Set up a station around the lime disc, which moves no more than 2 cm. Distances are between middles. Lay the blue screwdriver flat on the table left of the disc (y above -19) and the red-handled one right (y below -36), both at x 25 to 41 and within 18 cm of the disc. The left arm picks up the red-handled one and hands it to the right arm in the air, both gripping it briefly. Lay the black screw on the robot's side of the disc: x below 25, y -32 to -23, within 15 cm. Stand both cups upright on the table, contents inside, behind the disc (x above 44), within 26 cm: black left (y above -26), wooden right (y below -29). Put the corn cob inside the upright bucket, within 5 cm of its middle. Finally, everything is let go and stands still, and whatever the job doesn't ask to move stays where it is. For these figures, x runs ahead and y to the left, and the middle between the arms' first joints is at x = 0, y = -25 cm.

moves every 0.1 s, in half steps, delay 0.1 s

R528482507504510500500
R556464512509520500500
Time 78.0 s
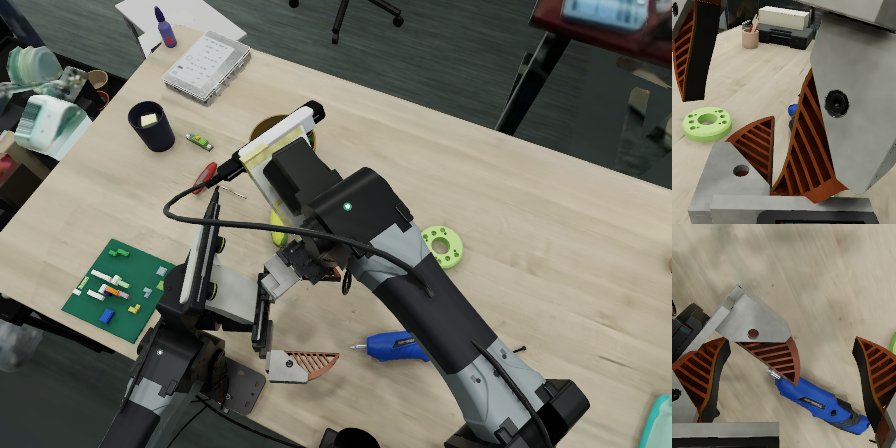C564 R493653308486597522574496567109 L501658288600504497497497400108

R604456516515536500500 L487504524487480510466
R647448518524550500500 L474508549476460520466
R678446528535562499500 L463492568479444525483
R686454522537566499500 L458470581491438528500
R679480510533566496500 L455478589487434534500
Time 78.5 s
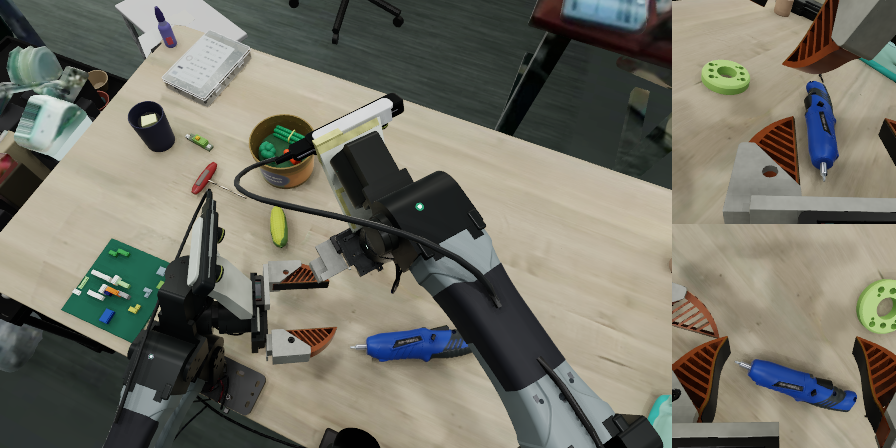C564 R519650312494594533590491542109 L496663295596520517522475406074

R674502506528566494500 L452490597482430537500
R673512504525568493500 L447494601478426539500
R675512503527570492500 L443498601471422538500
R674508501529572491500 L437500604469418538500
R674506500529572491500 L432500606469414538500
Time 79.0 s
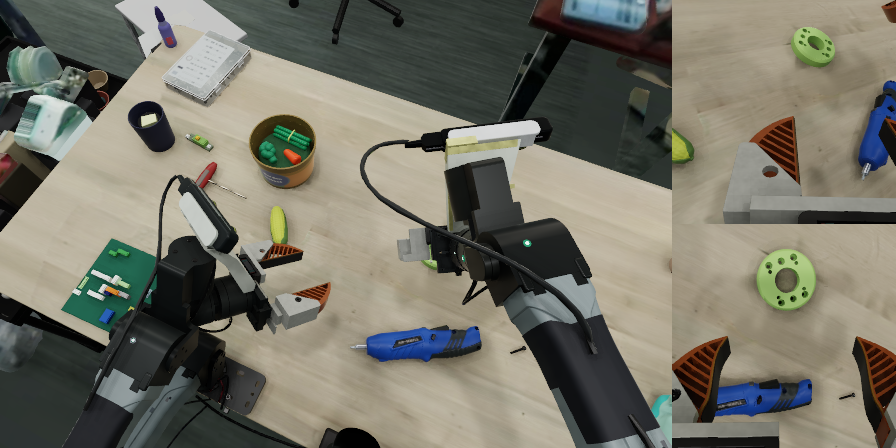C564 R553656315515588545599485497109 L488666309574551544563469429074

R675506499530572488500 L431502604471412538500
R675508497530572488500 L430500602473412537500
R675510492527570487500 L433502599474414534500
R674508491526570486500 L437502597476416533500
R672512491524568485500 L446512589476418533500
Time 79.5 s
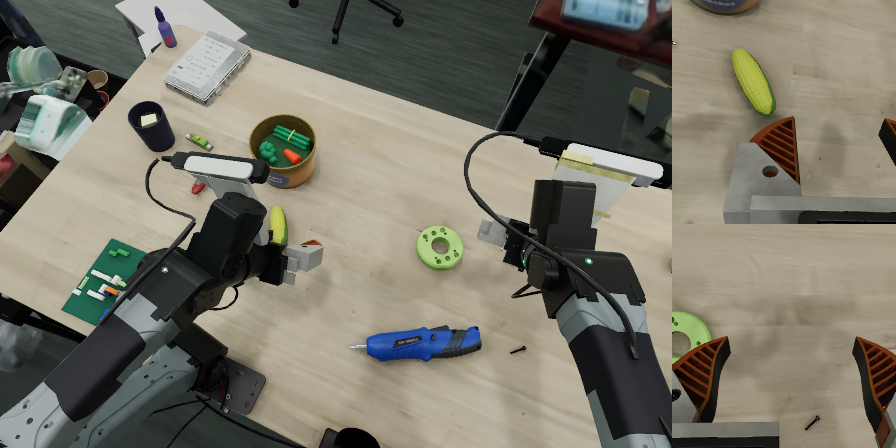C564 R588661317541578548586486451109 L477673325530581550595480477074

R669524490520568486500 L452518582478420534500
R669538489516566486500 L463528568485430529500
R668538487517564485500 L474532558493440523500
R666536488519562485500 L484512542501460513500
R664534488520562482500 L492492530507476506500
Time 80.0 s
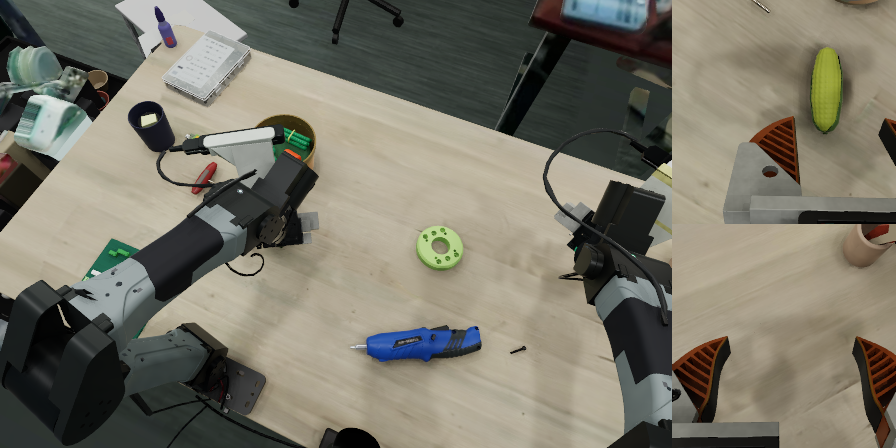C564 R622669319564567537557490419109 L470685333492593536599502517074

R663534496520558482500 L499474527511486499500
R662526503524556480500 L503472525511492499500
R635520506522546481500 L504476522509494500500
R608520505518538483500 L503478521509496500500
R565504503513526485500 L503478521509496500500
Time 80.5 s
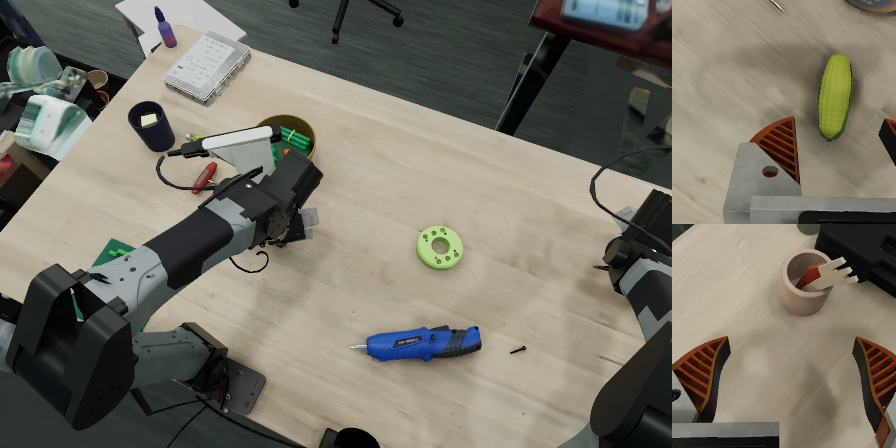C564 R651683319578559520529495404109 L470684334491592537598501522074

R536484501510516489500 L502478519507498501500
R521468502508510490500 L502478519507498501500
R518462505508510490500 L502478519507498501500
R518464505508508490500 L503478521507498501500
R518464505508508490500 L503478521509498500500
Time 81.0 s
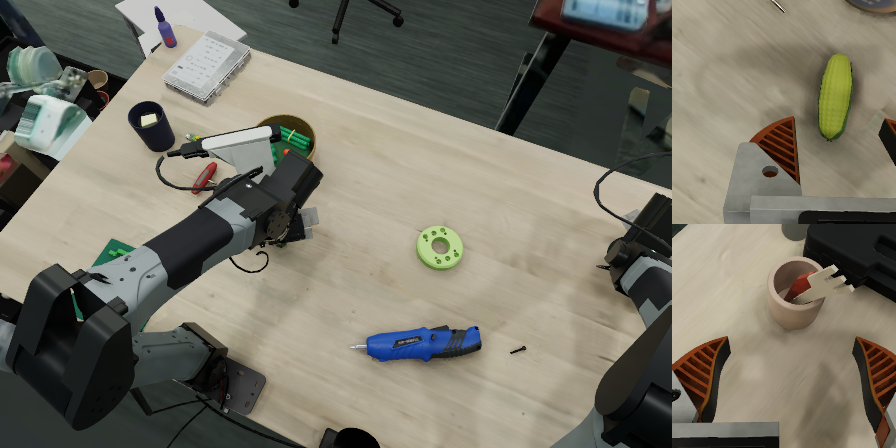C564 R653685319579558518525496403109 L470684334491592537598501522074

R516468501507508492500 L505478520509498500500
R514470502507508492500 L504478518507498501500
R514468502507508492500 L502478519507498501500
R514470502507508492500 L503478521507498501500
R515468504507508490500 L503478521509498500500
R514468502507508490500 L505478520509498500500
R514470502507508490500 L504480518507498501500
R514470502507508492500 L502478519507498501500
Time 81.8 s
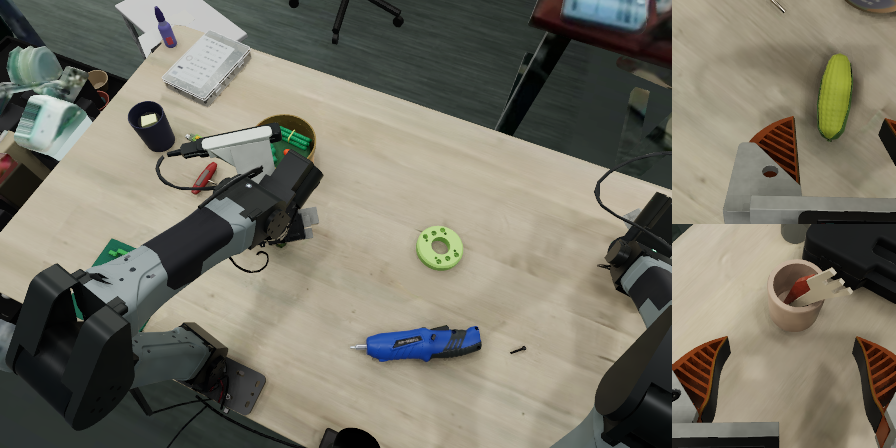C564 R654685319579558518525496403109 L470684334491592537598501522074

R514470502507506492500 L502480519507498501500
R514470502507506492500 L503478521507498501500
R515470504506506493500 L502478519507498501500
R513470505506506493500 L505478520507498501500
R513470505507506492500 L504480518507498501500
R512472503506506493500 L503480521509498500500
R512472503506506493500 L502480519507498501500
R512472503506506493500 L502480519507498501500
R512472503506506493500 L502480519507498501500
R512472503506506493500 L504480518507498501500
R512472503506506493500 L504480518507498501500
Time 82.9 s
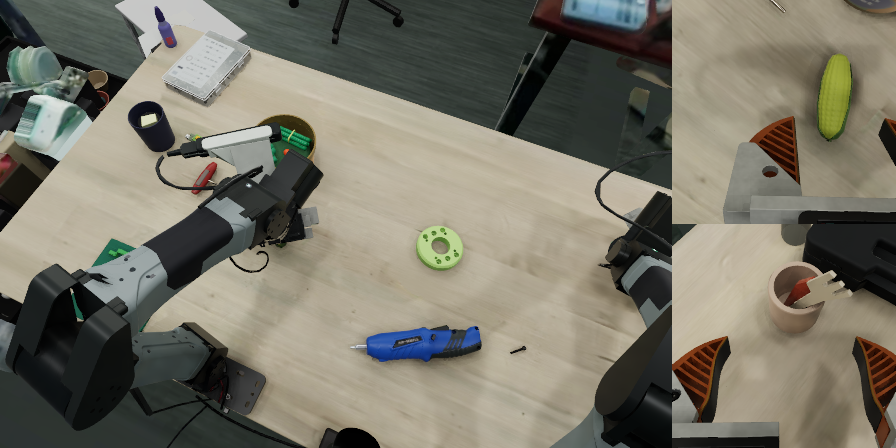C564 R654684319580557518525497403109 L470684334491592537598501522074

R512476501506506493500 L502480519507498501500
R508484498504506494500 L502480519507498501500
R504490498 L502480519507498501500
R504490500 L502480519507498501500
R504492500 L504480518507498501500
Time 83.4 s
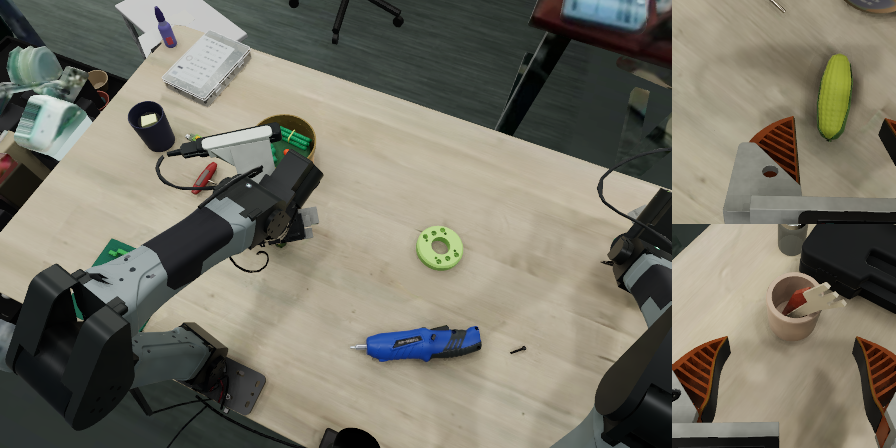C564 R655682319581556517522497403109 L470684334491592537598501522074

R503492503 L504480518507498501500
R503492503 L503484516507498501500
R503492503 L500488513505498502500
R503492503 L501488513
R512492512502526499500 L502512519505502502500
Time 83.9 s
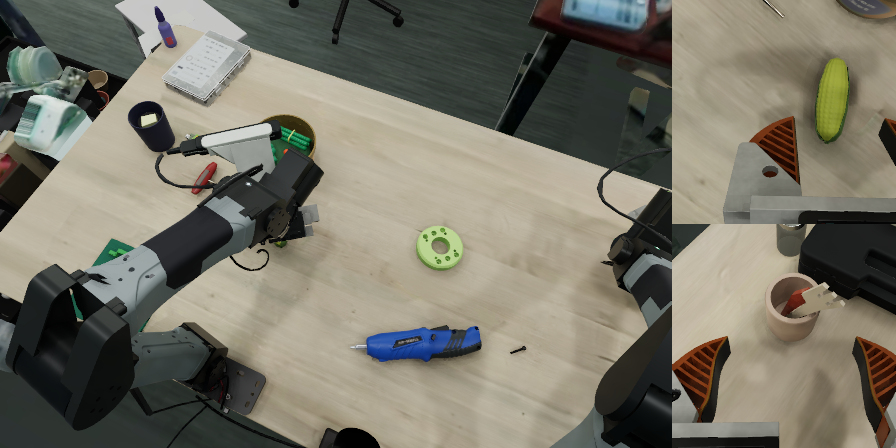C564 R655682319582555517522497402109 L470683335490592538598501522074

R523494520502552499500 L502536528505506502500
R537518518505546496500 L498564529503510503500
R543544507509528491500 L485590516495514509500
R554570484505514496500 L483582506493512508500
R565578483499508498500 L487566500492510506500
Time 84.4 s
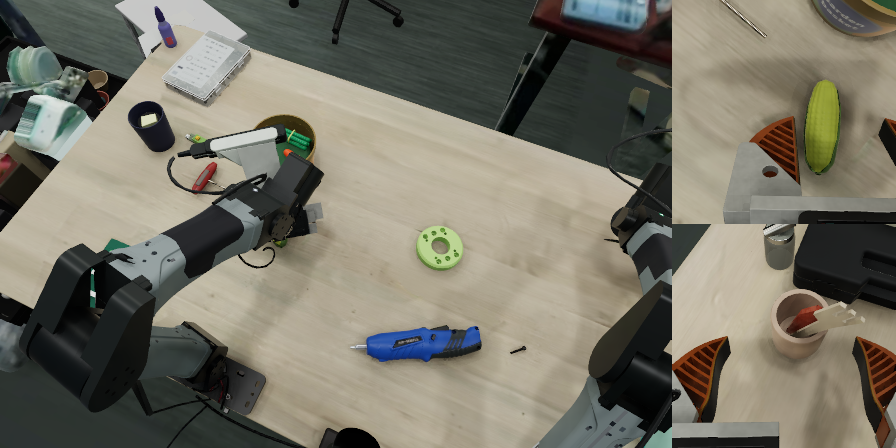C564 R662685324584554502502500400109 L471693341493590543598499518074

R563574480495504503500 L490550498494508505500
R551566487493500503500 L492544497495506504500
R530552499493496503500 L491532495495504504460
R518542505495494503500 L490522493495502503460
R506542508495492503500 L491510495496502502460
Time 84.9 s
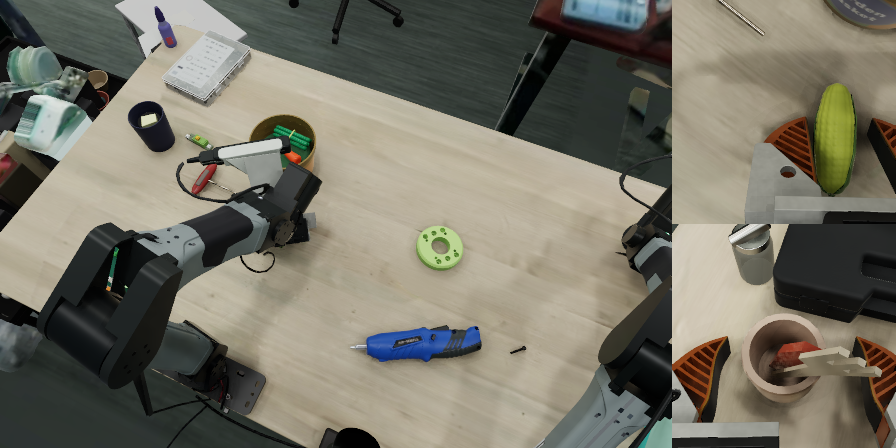C564 R673696320585553497496500400109 L471699342493591542599500516035

R501546506495492504500 L492506497496502502465
R498542501494494505460 L494502496498502501467
R495536498492494506460 L494500496498502501468
R493530499492494506463 L490470493498502501468
R493526499493494508481 L490442492
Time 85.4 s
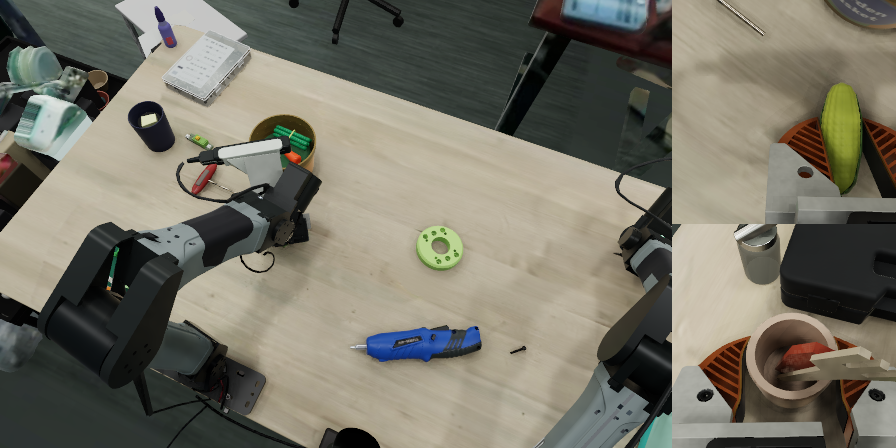C564 R674697321586552498497500400060 L470699340492591540599501516033

R493520499494494507491 L494394501502486495490
R492516502494494507493 L507352519509472487490
R492512502494494507493 L509334540514454483490
R492506502494494507493 L507334549515444480490
R486476502494494507490 L507362583513438481490
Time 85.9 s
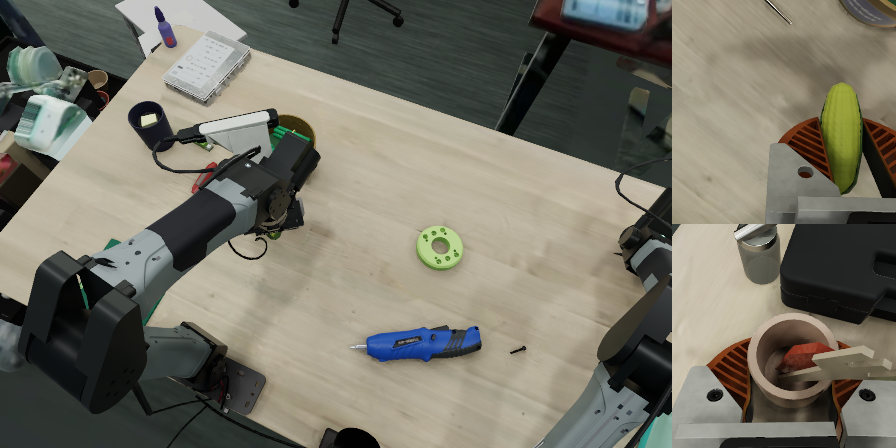C564 R674697321585552498497500400058 L469674338488593534595501531032

R480446505494494507490 L506392609510434482490
R446416521497478503490 L509446635506434484490
R414386542504462500490 L511482644504436485490
R374386562505446497490 L510512643502438486490
R351400577505438496490 L511526638500440487490
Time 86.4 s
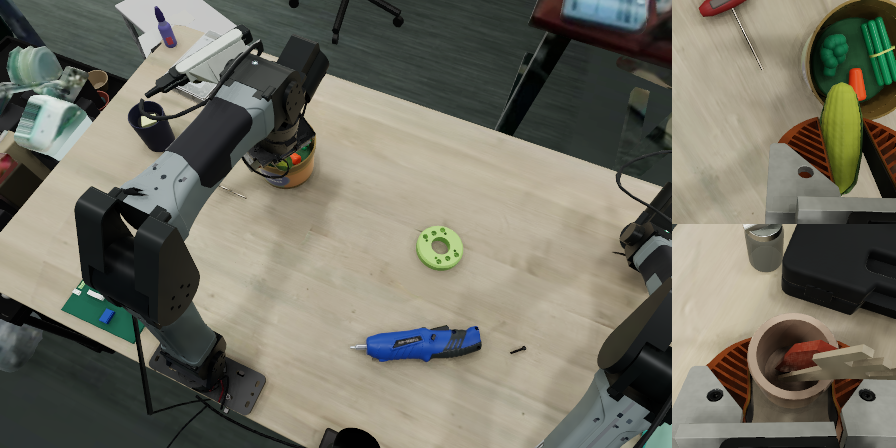C564 R664688323583555507509498400058 L472662365484594531575492566032

R338442574497434499490 L507538607502446486490
R336482564492434502490 L506548581503454488490
R338502559490434502490 L501530541502468490490
R337500557492434502490 L500510524503482492490
R336490560496434500490 L498496514505490496490
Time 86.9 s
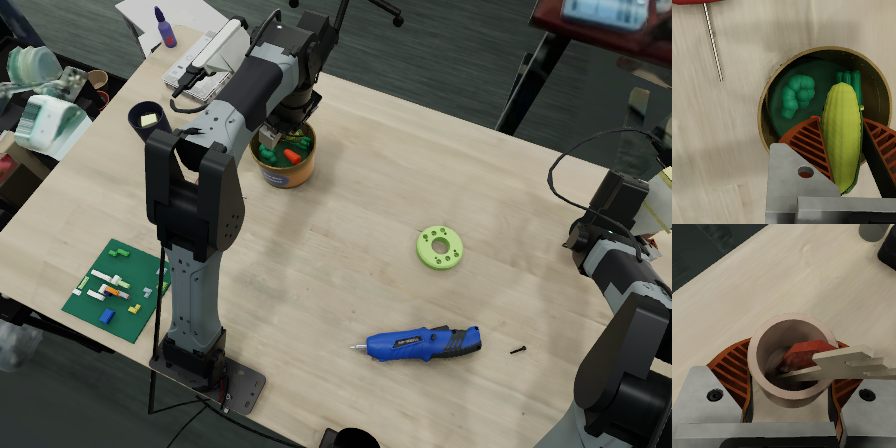C564 R634684338575554538547499412058 L474671378481595524556490582032

R334482561498432501490 L497492512505494496490
R333490559498432501490 L497494512504494498490
R334502556497434499490 L497494512504496498490
R345528551497434499490 L497494512
R355548544497436499490 L496496511
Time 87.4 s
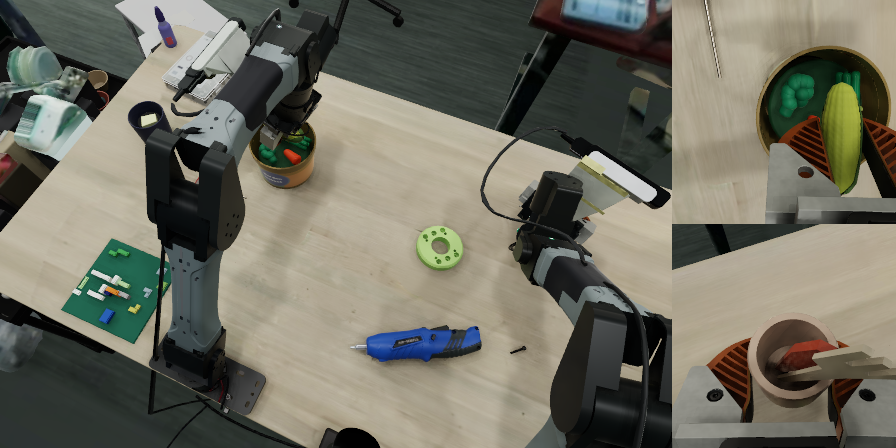C564 R603684351554553565577500436058 L474671378481595524555489583032

R393562525493452499504 L497494512
R423582509488468499490 L497494512
R449588495485480500493 L496496511
R464580488485488500493 L496498511
R473562488489490501493 L495498509
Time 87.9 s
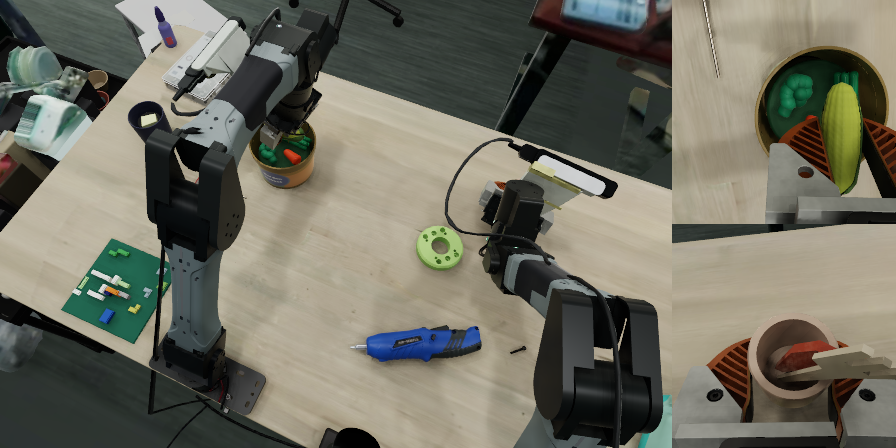C564 R591693356542553574587500450058 L474670379482595525555489583032

R473552490493490499490 L495498509
R476546487491492500490 L495498509
R477544484489492501490 L495498509
R479536483491492500490 L495498509
R480532485491492500490 L495498509
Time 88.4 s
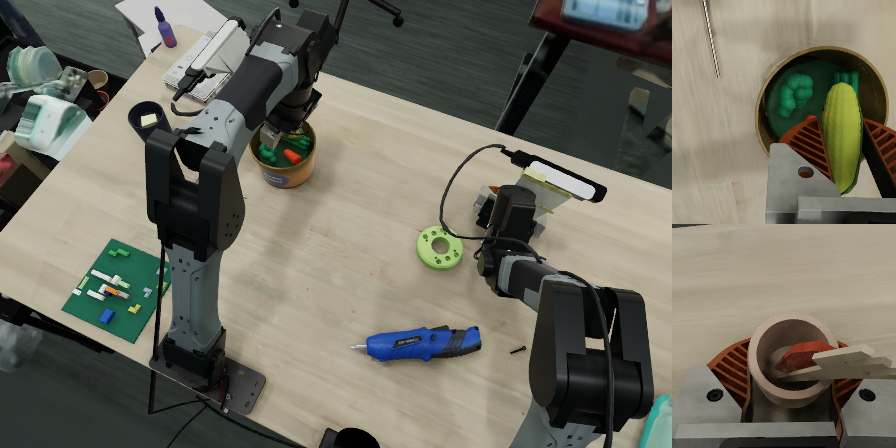C564 R590695357542552575587501451058 L474670379482595525554489583032

R480532485491492500490 L497498508
R480532485491492500490 L500502504
R480532485491492500490
R480532485491492500490 L501504502
R480532485491492500490 L501504502
R482532484491492500490
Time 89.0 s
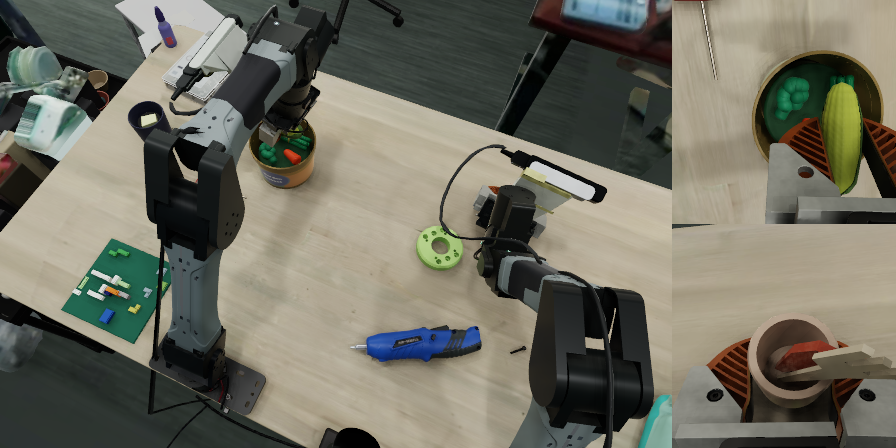C564 R590696357542552574587501451058 L474670380482595526553488584032

R483528488491492500504
R489516494496494500490
R489512496496496500493
R489512496496496502493
R489510496496496502493
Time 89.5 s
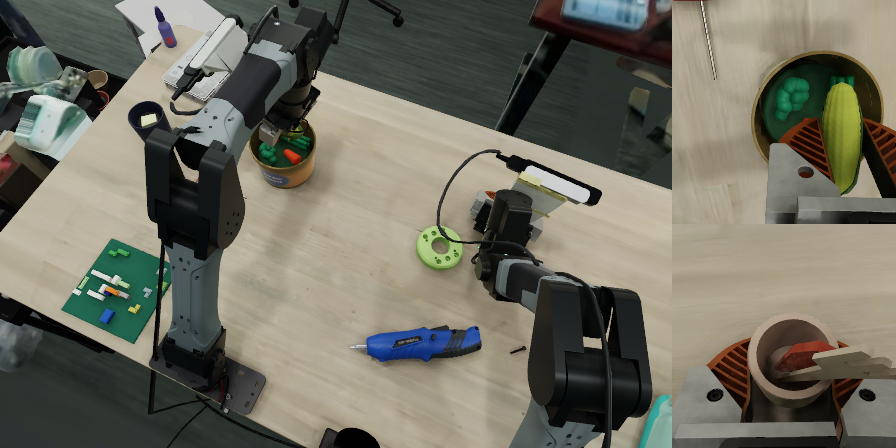C564 R589698356541553574588499452058 L474670380482595525553488584032

R489510496496496502490
R489510496496496502490
R489510496496496502490
R489510496496496502490
R489510496
R489510496
R491510495
R491510495496496502504
R491510495496496500490
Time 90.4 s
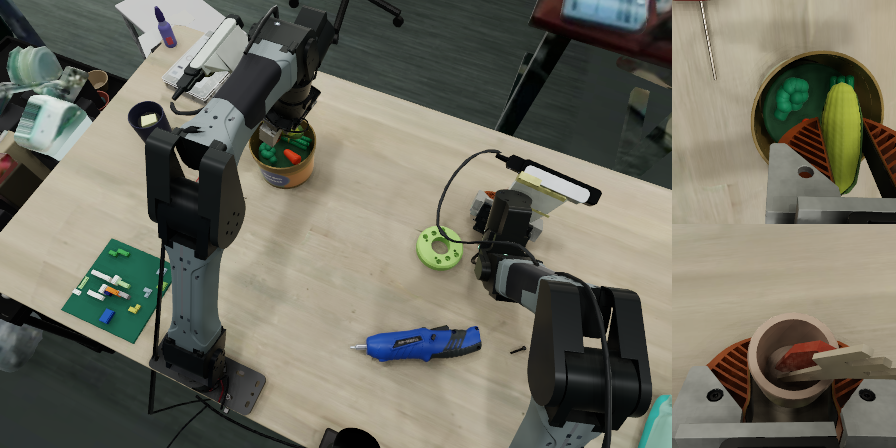C564 R589698356541553574588499452058 L474670380482595525553488584032

R493510494496496500493
R497504497498498501537 L498514501500498500490
R500498500500500500537 L496526502500496500490
R502498499500500500520 L496540502500494500490
L492556493496494502490
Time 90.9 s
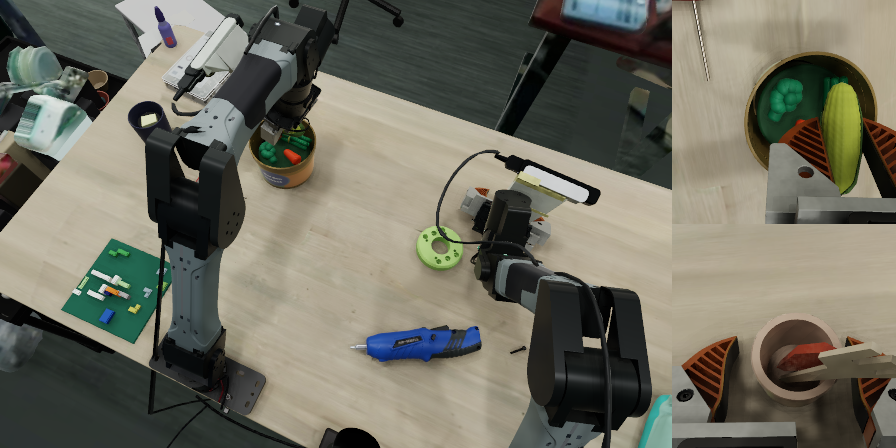C564 R588698356540554574588500453094 L475671382483595528553485584032

R492476477 L491558489495494503490
R480454456500498500500 L490556487495496503490
R465426428494490496500 L490540487495496503516
R458396418491482491500 L489528485493498503516
R459380429483468482500 L491518489495498503514
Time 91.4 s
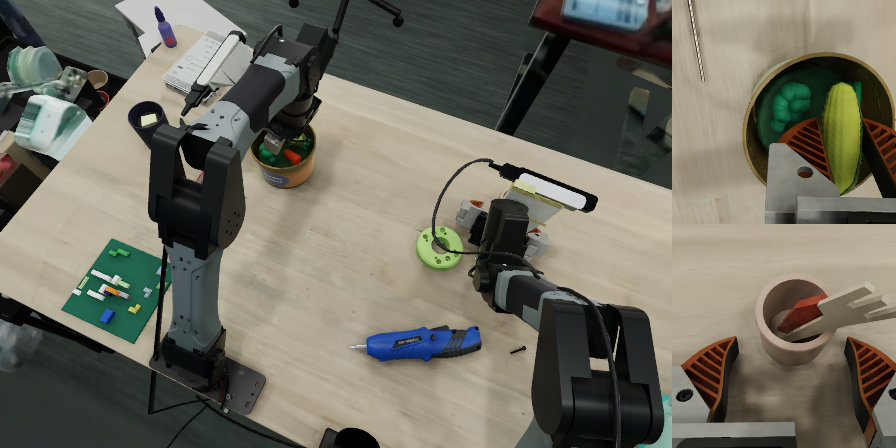C564 R582696343536562570591495458094 L474678382482595527551486585047

R461376443477454473500 L491518489
R459394449471444471500 L495486485
R453408451469436470500 L499454478495502503500
R447408461474430472500 L480416485505512506500
R443404467479426474500 L461392496518522510500
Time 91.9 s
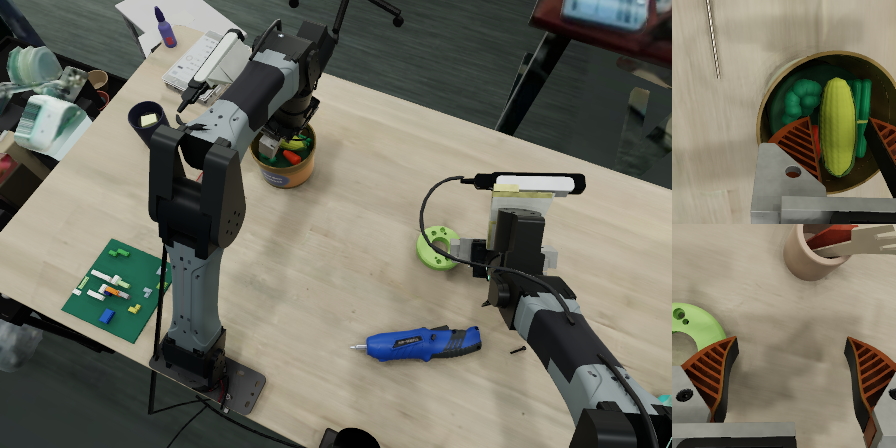C564 R573685324522580555597476497094 L474674380481595524551489585047

R440408466483422477500 L408416496519524518500
R439414462482420480500 L360436502524520524500
R439422458484418483500 L328470500519516531500
R437424459485418487500 L322500491510514537500
R436426457488416492500 L330514490504516542540
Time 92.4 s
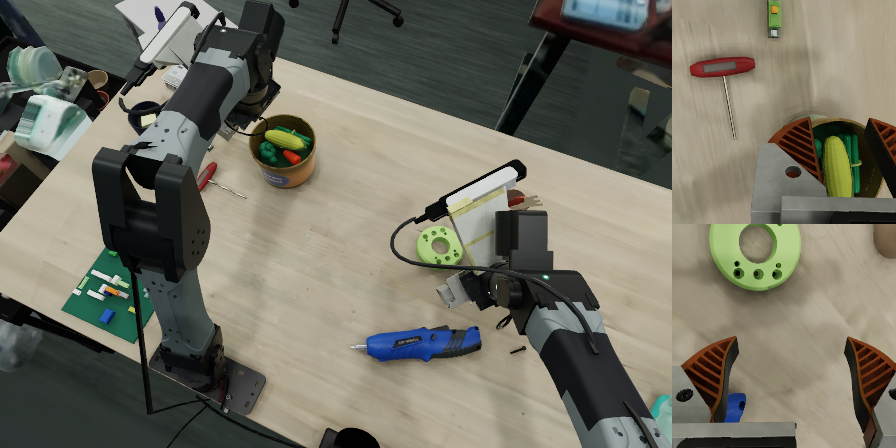C564 R561679308506593537583475550094 L448665383473588540558482580047

R433428456489414496500 L335514490500516544540
R433434454493414499500 L342518496499514545540
R430438453495412503500 L346524500497514546522
R429448451494412507500 L380538502492514541510
R429458451494412511500 L413550502487512534500
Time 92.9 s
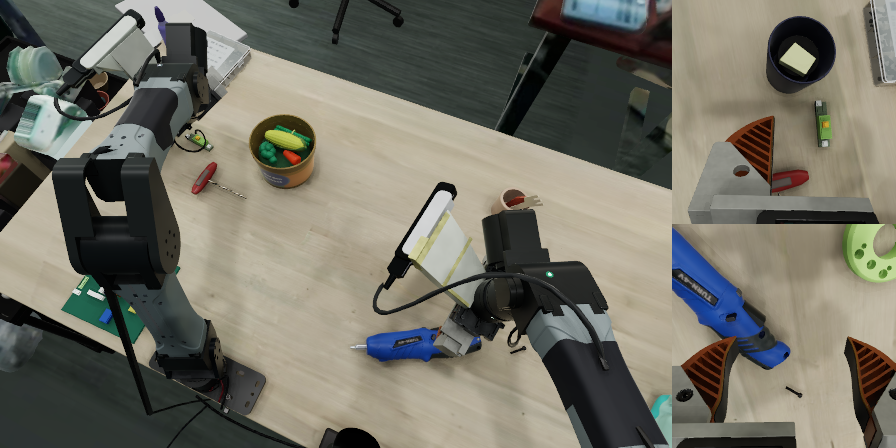C564 R549674293490599514544491589094 L415670388454576546562490577108

R430478453494412516500 L456546496484512523500
R431496455494412520500 L483544486483510512500
R445526470496426520500 L493528481488506508500
R456554481493438519500 L495516485494504505500
R474548486493460514500 L495516485494502505500
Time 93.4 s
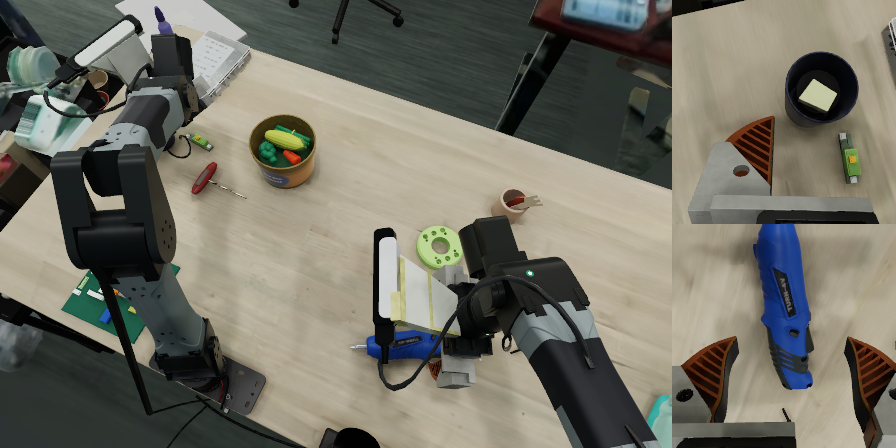C564 R538677284478598497496502600094 L410674389450574546566498575108

R484522494498478510500 L495516485494502505500
R490496502503490507500 L496514486494502505500
R492492506505494506500 L498516486493502503500
R494492505505498506500 L498516486495502503500
R494492507504498505500 L498516486495502503500
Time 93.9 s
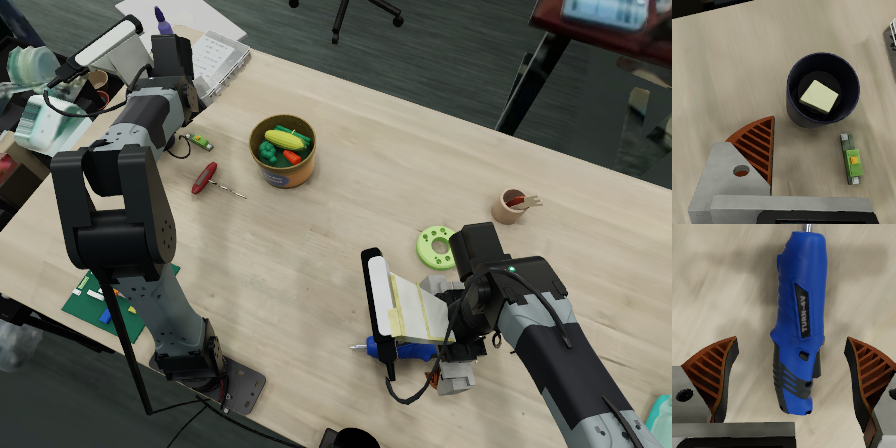C564 R537681282476597492487505599094 L410674389450573545566499575108

R494492507504500505500 L498516486495502503500
R494492507504500505500 L498516486495502503500
R494492507504500505500 L498516486495502503500
R494492507504500505500 L499510487
R494492507504500505500 L497502495
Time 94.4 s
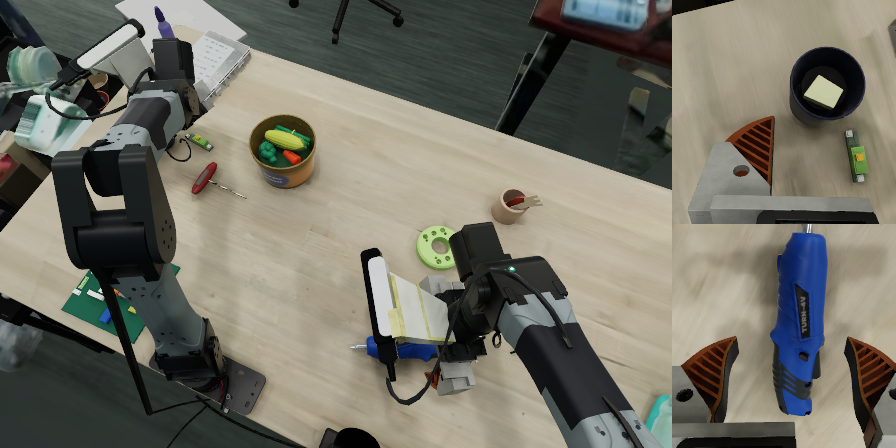C564 R536681282476597492486505599094 L410676388450574544567501575108

R496494506 L497498497
R498494505 L497496499
R499494503 L497496499
R502494504 L497496497
R502494504 L498496496
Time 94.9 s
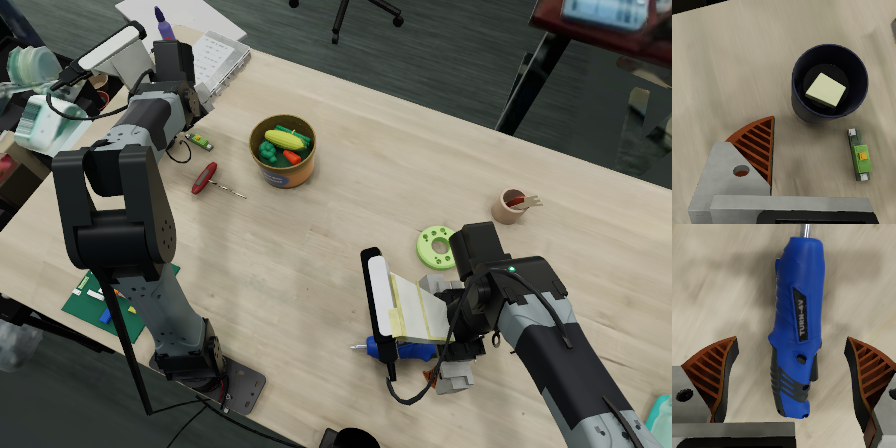C564 R536681283475596493486504599094 L410676388449574544567502574108

R502494504 L499496498
R502494504 L499496498
R502494504 L499496498
R502494504 L499496498
R502496504 L499496498
R502496504 L499496498
R501496502 L499496498
R501496502 L500494500
R501496502 L500494500
R501496502 L500494500
R501496502 L500494500
R501496502 L485512511
L472530521
L461556529
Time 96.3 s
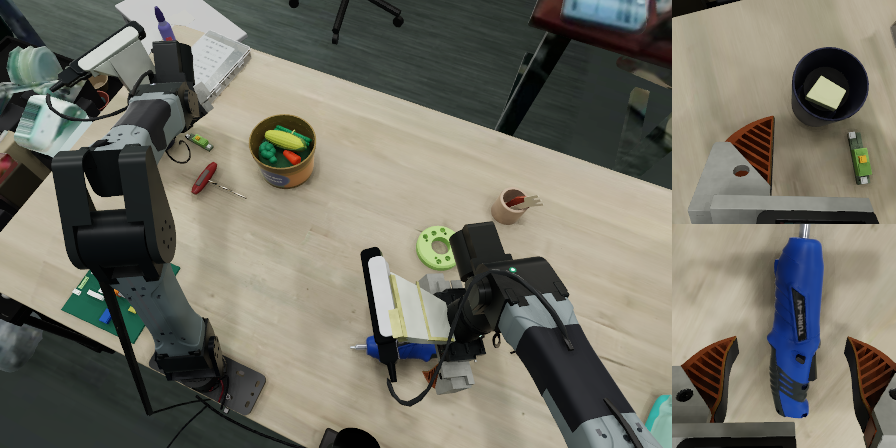C564 R536680283474596494486503599094 L408676390448572546566499575108

L459584530492502497500
L464588532490504498500
L470578536494506496500
L479552536498506496500
L485532535500506496500
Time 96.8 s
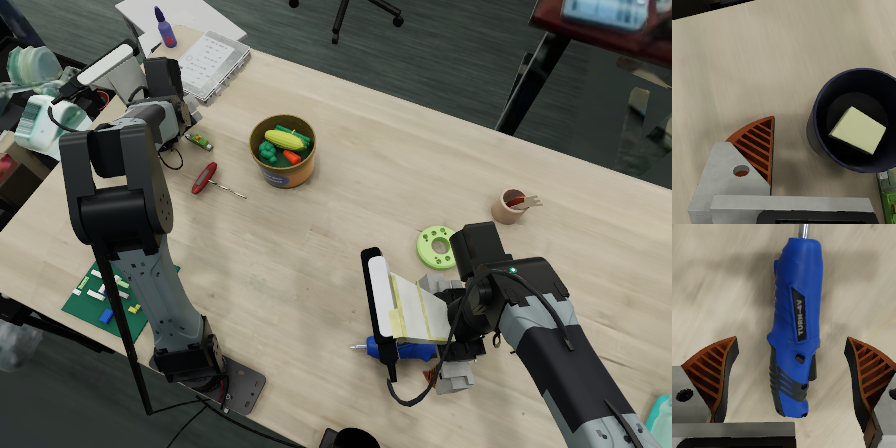C564 R536680283474596494486503599094 L399692393447574541565504576108

L495508533503506497460
L499494531505504497460
L504490527507504497475
L503492525505504497493
L502492523505504497494
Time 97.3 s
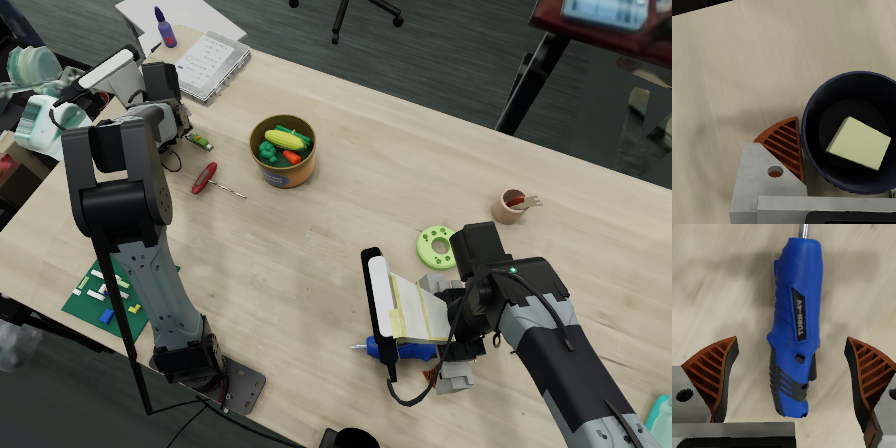C564 R536680283474596494486503599094 L398694394448575542566504575068

L502492523505502497495
L502492523505502497505
L502492523505502497500
L501492522505502497500
L501492522505502497500
L501492522505502497500
L504460522505502497500
L507426521505502497500
L520376519506514499500
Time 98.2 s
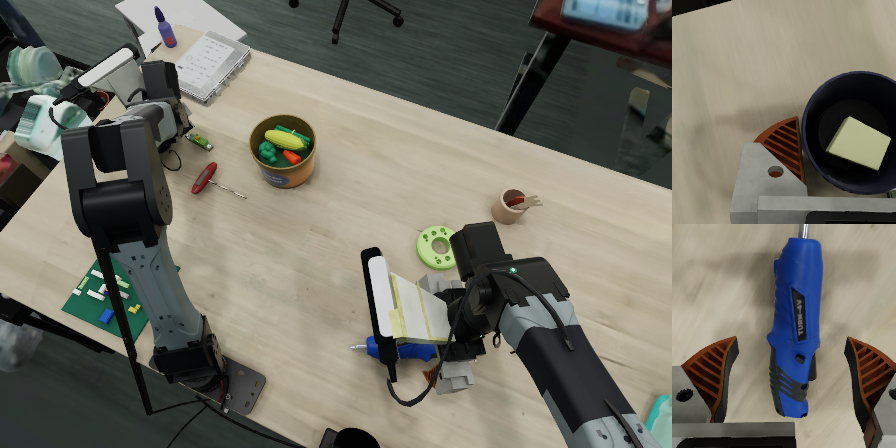C564 R536680283474596494486503599094 L398693394449576540566505575068

L532332521511524499500
L562302520518536501500
L589286525522542501500
L625324513520544500500
L656368505515546500500
